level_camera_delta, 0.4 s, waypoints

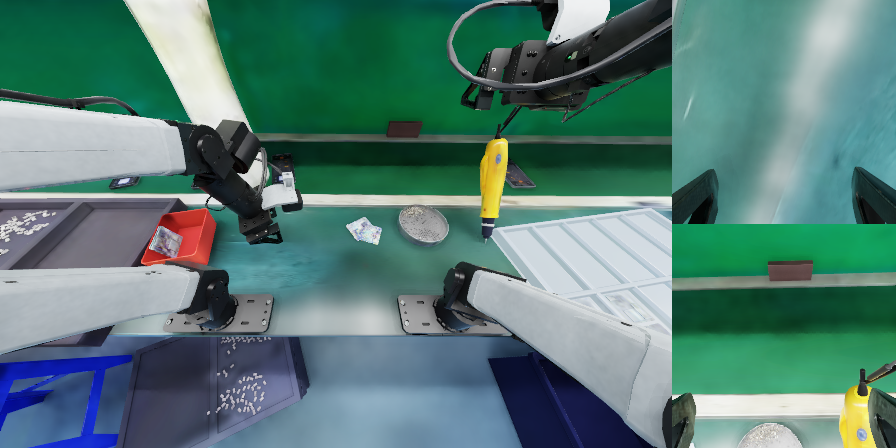R 272 121 363, -2 57 82, 100 2 1, 98. L -147 367 272, 25 95 16, 34 7 -94, 76. Camera 425, 0 80 61, 100 0 0

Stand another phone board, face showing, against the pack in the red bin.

R500500500 L645496530524490440501
